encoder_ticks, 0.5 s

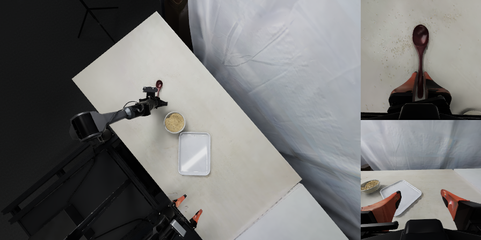R joints 2 1 0 3 19 0, 179 -286 175, 97 5 -24, 4 -100 -2, 100. L joints -16 110 -56 31 28 -83, 378 268 18, 34 20 -92, 68 -73 9, 11. Camera 380 40 942, 3 4 -100, 77 -64 0
2073,2059,2045,2077,2263,2047,100,1871,3300,1416,2396,2365,1102,11

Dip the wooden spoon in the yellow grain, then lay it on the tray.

2073,2059,2045,2077,2263,2047,100,1856,3267,1365,2287,2447,1195,0
